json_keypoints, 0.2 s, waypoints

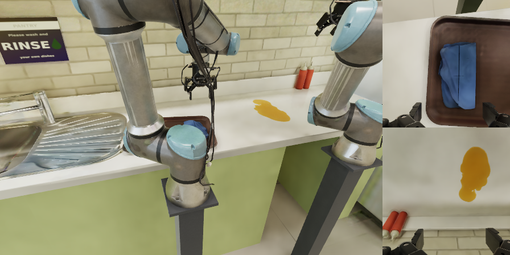R 375 -415 425, 49 1 -87, -2 100 0, 88. L 382 194 166, 0 0 -100, 12 99 0, 87. Camera -511 495 560, 83 -24 -50, -28 -96 0
{"right": {"points": [315.8, -416.4, 529.0, 376.1, -469.0, 424.6, 374.2, -361.4, 424.7]}, "left": {"points": [382.1, 194.5, 286.0, 388.1, 247.3, 165.8, 375.2, 140.7, 166.3]}}

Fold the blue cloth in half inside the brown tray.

{"done": true}
